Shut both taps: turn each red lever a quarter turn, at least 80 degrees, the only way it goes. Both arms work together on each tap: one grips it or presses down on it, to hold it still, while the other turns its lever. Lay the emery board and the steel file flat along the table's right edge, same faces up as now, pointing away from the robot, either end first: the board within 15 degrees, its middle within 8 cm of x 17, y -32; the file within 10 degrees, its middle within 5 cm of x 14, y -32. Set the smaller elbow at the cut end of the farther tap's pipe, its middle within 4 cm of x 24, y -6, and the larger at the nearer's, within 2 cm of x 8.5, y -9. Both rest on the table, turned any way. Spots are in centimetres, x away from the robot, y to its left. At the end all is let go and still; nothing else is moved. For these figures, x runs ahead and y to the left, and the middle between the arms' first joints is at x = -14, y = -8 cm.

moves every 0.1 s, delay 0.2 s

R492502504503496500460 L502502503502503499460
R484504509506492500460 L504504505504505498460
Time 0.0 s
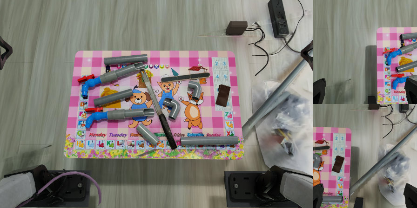C574 R590605305497589546600501504090 L415601306499588548600501500090

R473508512508486500464 L507507507506508497460
R464506515512481499485 L508505509509511497471
R459506516513478500492 L509506510511513497480
R457506517514478500500 L511507512512515496494
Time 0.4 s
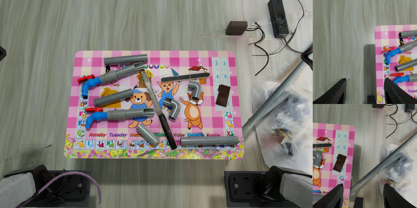C574 R585610306494589545599501511041 L416605307502588548600499497035

R465503516513481500500 L510506512511514497500
R464504516513481500500 L510506512511515497500
R462504516513480501500 L511508512512516496500
R464502514512482501500 L510506509511514497500
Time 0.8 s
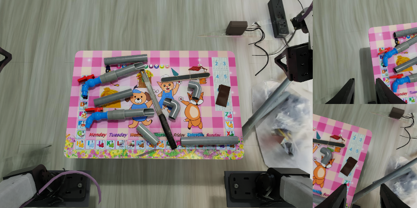C574 R574616308485587548595499531037 L418610308510585551599496487023

R463504514511481501500 L511507509511514497500
R461506515511481501500 L511506510512515497500
R463507513510482502500 L510506509511514496500
R460509513510480502500 L510509510511515496500
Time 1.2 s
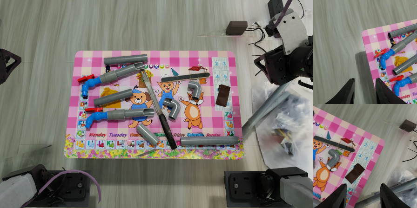C574 R564621310477584549588497547037 L420616309519582554597494476023

R458510514510479502500 L511511511511516496500
R462508513509481502500 L510510510510514496500
R460509513510480502500 L510510509510514496500
R458508513511479502500 L510511510510515496500
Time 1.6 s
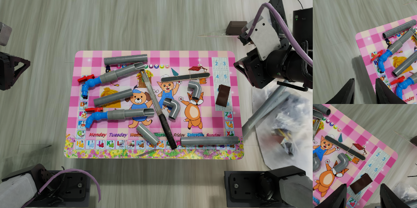C574 R553627312468582548578494563037 L422622310528579555593492465023

R461507511510481502500 L510511509509514496500
R459508511509480502500 L510512509509515495500
R458509511510479503500 L510512509510515495500
R461508510509481503500 L510510508510514495500
